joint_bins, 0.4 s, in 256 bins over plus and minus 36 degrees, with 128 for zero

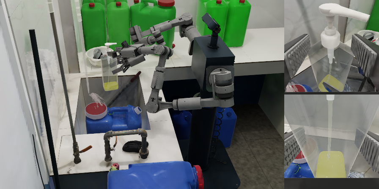R joints -12 89 44 -110 8 111 67, 543 -7 211, 91 15 -38, 17 -99 1, 68. L joints 8 99 -76 -109 -22 100 -30, 532 21 338, 70 -65 -31, -68 -73 0, 57. Camera 533 1560 1096, -9 -82 -56, -99 11 0

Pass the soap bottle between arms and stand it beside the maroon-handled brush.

128 128 128 128 128 128 128 199 110 116 120 103 106 161 110 48
